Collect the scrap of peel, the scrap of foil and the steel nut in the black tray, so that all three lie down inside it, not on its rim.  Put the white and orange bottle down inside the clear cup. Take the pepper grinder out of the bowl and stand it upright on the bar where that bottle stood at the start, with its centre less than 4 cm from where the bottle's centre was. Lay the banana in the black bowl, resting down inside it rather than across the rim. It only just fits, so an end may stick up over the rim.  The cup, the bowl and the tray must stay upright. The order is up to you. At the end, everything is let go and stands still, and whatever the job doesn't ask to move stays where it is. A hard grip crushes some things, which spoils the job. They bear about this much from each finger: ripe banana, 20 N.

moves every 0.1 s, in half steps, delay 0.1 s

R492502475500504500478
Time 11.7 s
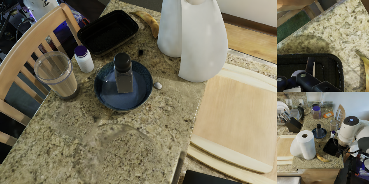C564 R475627425494600493584508554089e369542476

R485504452502510499478
R478508425502516499482
R472510406501518497492
R473512399501518497500
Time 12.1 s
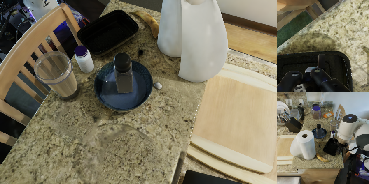C564 R472627420494600494587508549067e370542475

R472512397501516497500
R473512399501516497500
R473510399501514497500
R475508398501514497500
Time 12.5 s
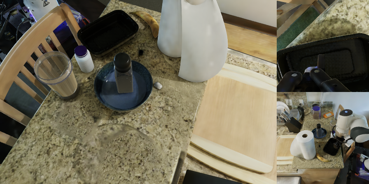C564 R468629406495600497592506539067e372541472

R477506397499514498500
R479504396499514498500
R481504395499514498500
R481504395501516497500
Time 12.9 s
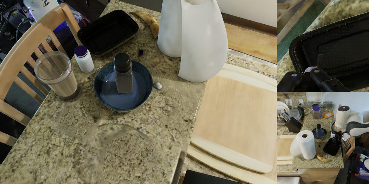C564 R463631393496600498595505531067e375540469

R480504394501516497500
R481504391501516497500
R480504389501514497500
R480504389499514498500
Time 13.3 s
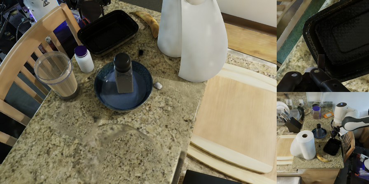C564 R459633379497600499598503521067e379540463

R479506392499514498500
R488502418499510498500
R489502427500508500500
R491500432500506500500
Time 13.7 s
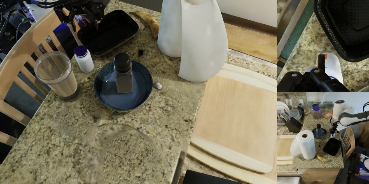C564 R455634367499600500599501513067e382540457

R492498434499506498500
R491498441
R493498447497504499500
R494498455
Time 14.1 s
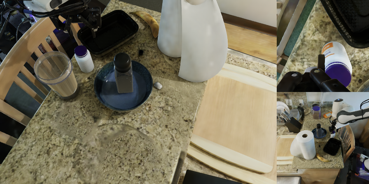C564 R453635360499600501600501508067e384540453

R496496458498502501500
R495496461
R495496461498502501500
R494496464
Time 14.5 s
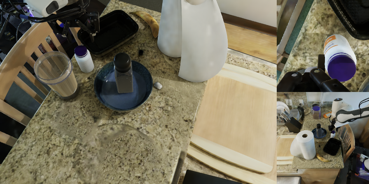C564 R452635356499600500600500506067e385540451

R494496464498502501500
R496496469
R498496475
R498494479
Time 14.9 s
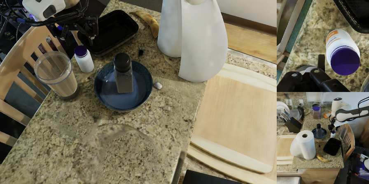C564 R452636353500600501600500504067e386540449

R499494481
R498494486
R498496490
R498498496
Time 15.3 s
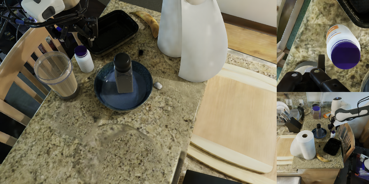C564 R452635351499600500600501504067e387541448

hold
hold
hold
hold
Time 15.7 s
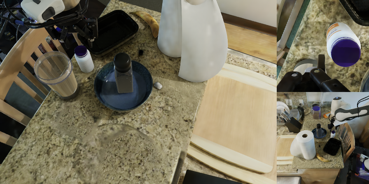C564 R452635351499600499600501505067e387541448

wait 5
R496514502
R496524502
R496532502
R497534499
R499530498
R500528496
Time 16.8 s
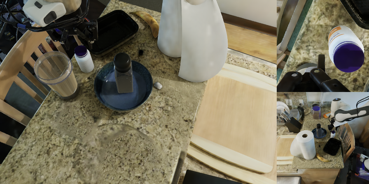C564 R451638351498600501600502505067e388541447

R500526496
R501526497
R501526497
R501522497
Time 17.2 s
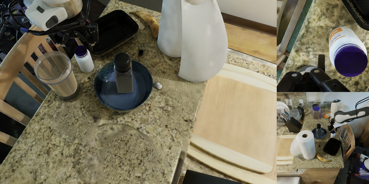C564 R451641351498600501600502505067e388541446

R503516497
R503512497
R503508497
R503508497497500497460
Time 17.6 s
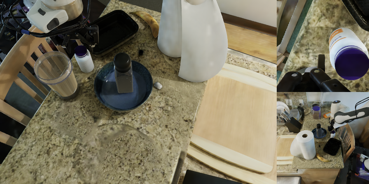C564 R451642351498600501600502505067e388541446

R503508497497500497460
R501508497497500497460
R500504500499500498460
R498502501499500498460
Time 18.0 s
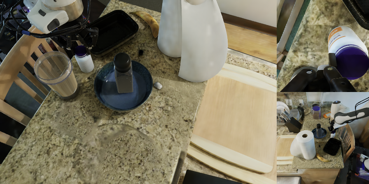C564 R451643351499600500600501505042e388541446

R499500503499500498460
R499500503499500498460
R499500503500502500460
R500500504
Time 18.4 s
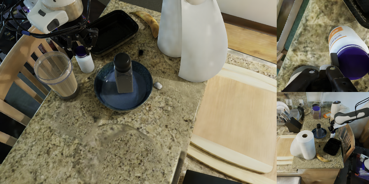C564 R451643350499600499600501505040e388541446

R500500504
R500500504
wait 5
R498470501
R497438497
R488394486
R482356473
R471338456
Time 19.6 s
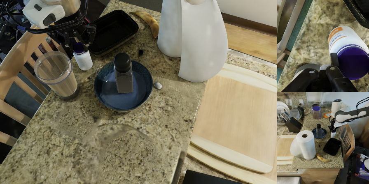C564 R450637351499600500600501504040e387541447

R463336446
R451344438
R445352434503494501490
R438370433503494501490
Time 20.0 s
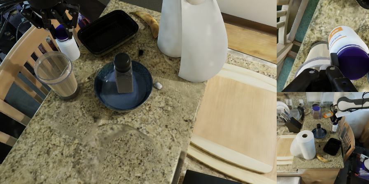C564 R444615345500600499600500502040e384540449

R434386430503492501490
R432420429503492501490
R430450431503494503490
R454474446503494503490
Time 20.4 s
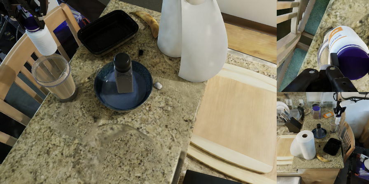C564 R432599338501600499600499502040e384540447

R457486455503494503490
R463490463503492503490
R460488467501494502490
R466486471501494502490
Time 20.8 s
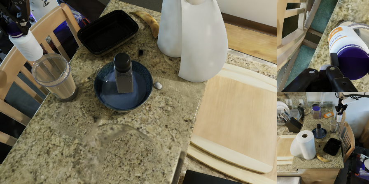C564 R425599333500600499600500502040e384541445

R470486474501494502490
R475486476501494502490
R478486479501494502490
R478486479501494502490
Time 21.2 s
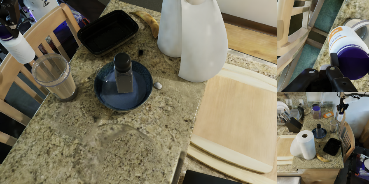C564 R420599331501600499600499502040e383541444

R481486480501494502490
R481488480501494502490
R481488480501494502490
R486488482501494502490
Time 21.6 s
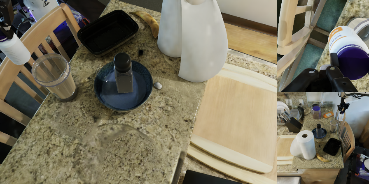C564 R417599330501600499600499502040e383541444

R491488482501494502490
R496488484501494502490
R498488486501494502490
R498488486501494502490
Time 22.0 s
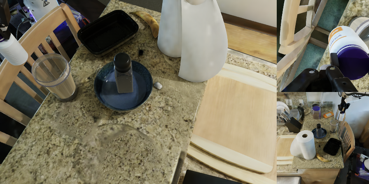C564 R416599329501600499600499502040e383541444

R498488486501494502490
R499488487501494502490
R500492489
R499494492
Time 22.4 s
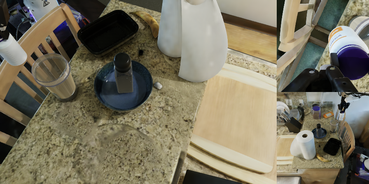C564 R416598328500600500600500504040e383541443

R498498496
hold
hold
hold
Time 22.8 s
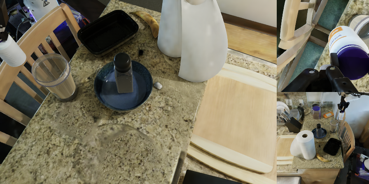C564 R416597327500600500600500505040e384541441

hold
R526500500
R553500498
R574500495
R585500495
R580502495
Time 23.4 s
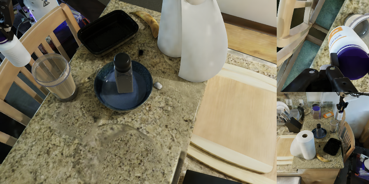C564 R421597327500600499600500507040e385542440

R561502496503506501490
R550500495502506499490
R542500496500506500490
R540498497500508500490
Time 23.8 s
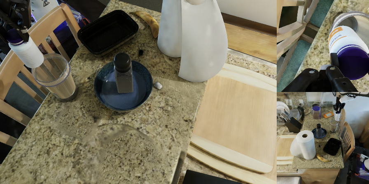C564 R429598326499600500600501508040e388543437

R539498501500508500490
R538498502502506499490
R538500502502506499490
R535500501499506498490
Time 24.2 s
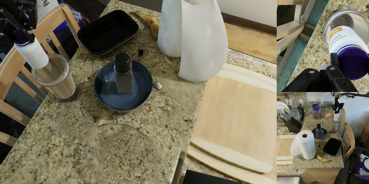C564 R432597326499600500600501508040e389543436

R535500501499506498490
R529500501499506498490
R524500501499506498490
R520500502499508498490
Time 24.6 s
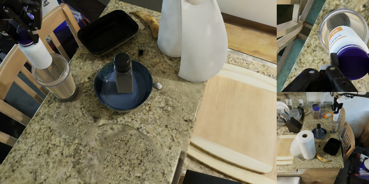C564 R434597325499600500600501508040e390544435

R519500503501508497490
R516500502
R512500502
R507500501
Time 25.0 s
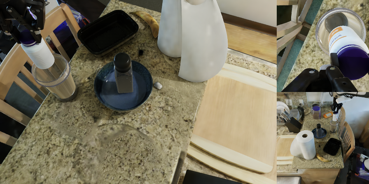C564 R436597326499600500600501505040e390544434

hold
hold
hold
hold
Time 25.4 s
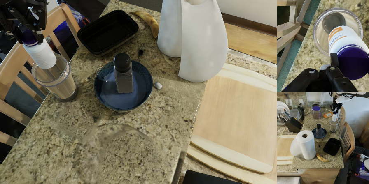C564 R437597326500600500600500504040e390544434

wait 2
R497524497
R497548493
R497574493
R497592493
R496600495
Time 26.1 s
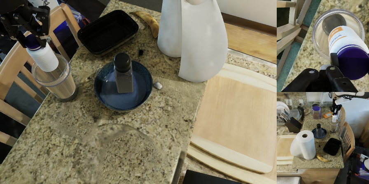C564 R437603325499600502600501504040e391544433

R495600498
R494596502
R494592502
R495568504
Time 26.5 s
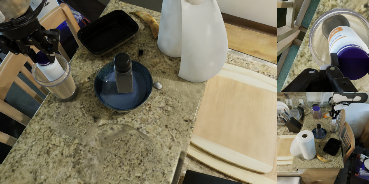C564 R437617324499600502600501504040e391545433

R495560504
R495554504
R495552504
R495544504
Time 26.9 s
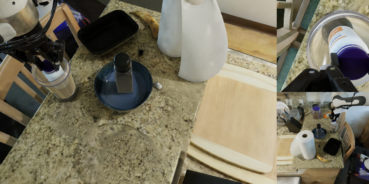C564 R437625324499600502600501504040e391545432

R497540503
R497534503
R497530503
R497522503
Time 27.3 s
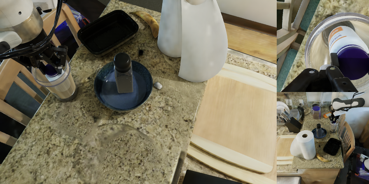C564 R437630324499600502600501504040e391545432

R496522502
R498524501
R498526501
R498526501
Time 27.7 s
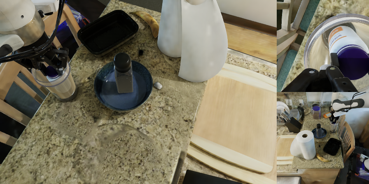C564 R437632325499600502600501503040e391545432

R496522502
R497516503
R497512503496498500514
R497508503495498498507
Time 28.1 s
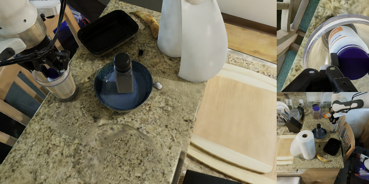C564 R437634324499600502600501503040e392545432

R498508501495498498507
R497508503
R496506506
R495504509
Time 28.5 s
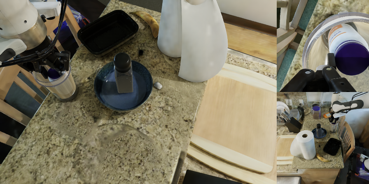C564 R437635324500600501600500503046e392545432

R495500509
R496498506
R497498503
hold
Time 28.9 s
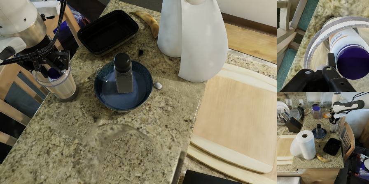C564 R437635325500600500600500503046e391545433

hold
hold
hold
hold
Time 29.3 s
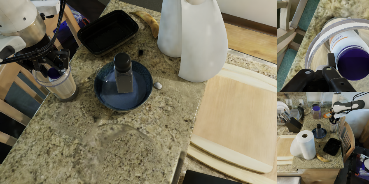C564 R436635325500600500600500504046e391544433

hold
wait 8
R501476497
R501454497
R502416499
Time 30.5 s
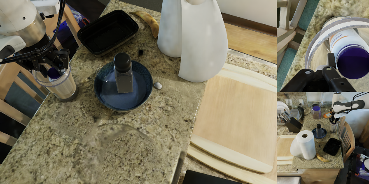C564 R437634325500600499600500504046e391544433

R500386504
R522380512503498503500
R546388518503496503500
R569420519503484503532
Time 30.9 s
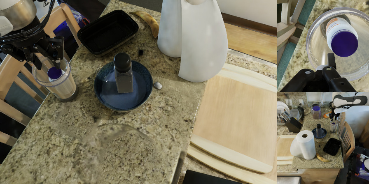C564 R438620324501600499600499505046e390544434

R583450518503474503531
R590474515504468505528
R590490508504464505519
R588500505504462505509
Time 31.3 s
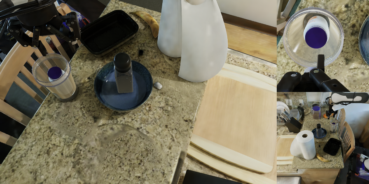C564 R450610327502600498598498517073e393545434

R588504503504462505500
R588506503502462506500
R588506503502462506500
R588508505502460506500
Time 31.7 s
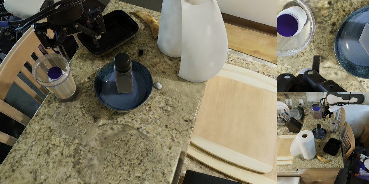C564 R463611328502600499593498536078e398547430

R586510503502462506500
R561508501502472506500
R554508499502476506500
R548508500502476506500
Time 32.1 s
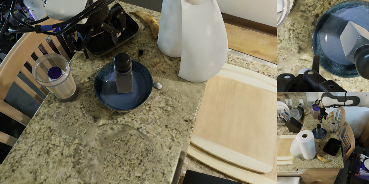C564 R475612329502600499586499552078e402550426

R546506502502478506500
R540506503502482506500
R536506503502484506500
R531504502502486506500
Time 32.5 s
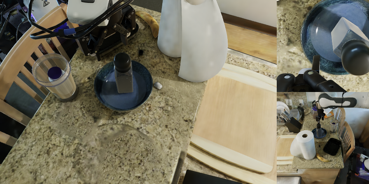C564 R481613329502600499580499560078e406553423

R527504502500488506500
R525504503500490504500
R524504505500490504500
R524504505502490504500
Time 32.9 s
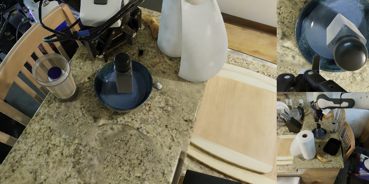C564 R485614329502600499577499564078e408555421

R521504504502490504500
R514502503502492506500
R510502502502496506500
R506500504500498506500
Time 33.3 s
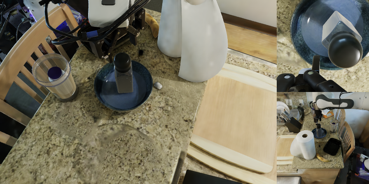C564 R487614329502600499574499567078e409555420

R506500504
R505500507
R505500507
R504502505
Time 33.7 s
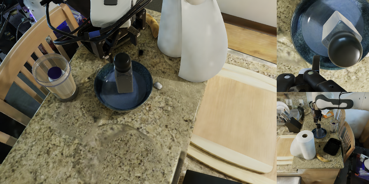C564 R487614329501600499574500568078e409556420

hold
hold
hold
hold
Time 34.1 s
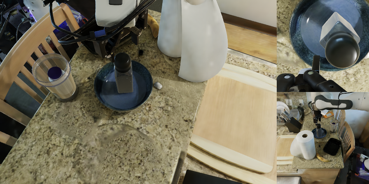C564 R488615329499600500573501568078e410557419

hold
hold
hold
hold
hold
